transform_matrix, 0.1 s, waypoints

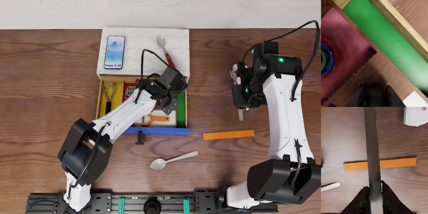R 314 -293 192, 0 0 -100, 2 -100 0, 11. L 370 -61 69, 23 -24 -94, -73 -68 0, 18. Camera 75 -21 866, 32 -1 -95, -1 -100 1
right matrix: 1.000 0.017 0.005 0.314 0.017 -1.000 0.002 -0.293 0.005 -0.002 -1.000 0.192; gripper: 0.011
left matrix: 0.640 -0.732 0.231 0.370 -0.691 -0.681 -0.243 -0.061 0.336 -0.004 -0.942 0.069; gripper: 0.018

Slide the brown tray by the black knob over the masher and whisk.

right matrix: 1.000 0.012 0.000 0.314 0.012 -1.000 0.007 -0.293 0.000 -0.007 -1.000 0.192; gripper: 0.000
left matrix: 0.638 -0.734 0.233 0.370 -0.689 -0.680 -0.251 0.017 0.342 0.000 -0.940 0.069; gripper: 0.000
